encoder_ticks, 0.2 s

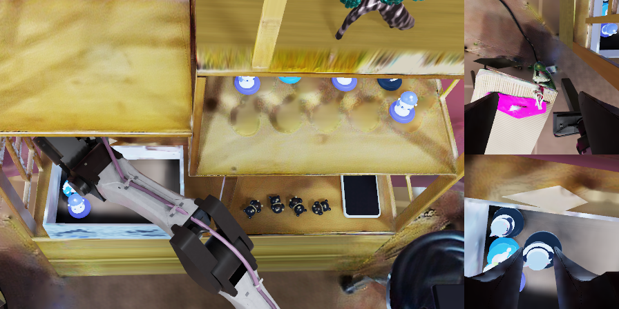R joints 51 133 113 -37 27 33, 395 159 74, 65 8 -76, 16 -99 3, 32. L joints 35 99 124 -93 17 33, 280 391 308, 45 -4 -89, -3 -100 3, 87. Camera -110 -6 1166, 43 -10 -90, -3 -100 9
2626,3566,3330,1624,2353,2427,32,2450,3177,3459,986,2241,2427,87

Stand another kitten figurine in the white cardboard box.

2623,3589,3329,1649,2372,2450,14,2450,3177,3459,986,2241,2427,87
